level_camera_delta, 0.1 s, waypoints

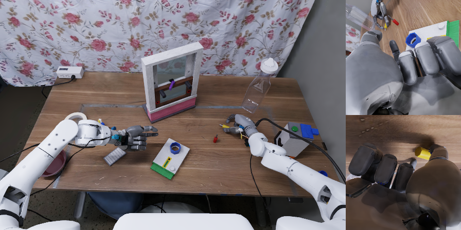R 296 959 632, -44 86 24, -46 1 -89, 37, tips -41 -144 234, -38 -192 235, -13 -144 135, 8 -147 132, 29 -154 129. L -56 797 492, 100 -2 2, 2 100 2, 21, tips -58 150 223, -58 179 224, -25 147 126, -5 153 128, 13 161 121. Camera 968, 1 81 59, 100 -2 0

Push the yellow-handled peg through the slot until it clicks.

R500500500499500500501m500500500 L500500500499500500502t500501500i500499500
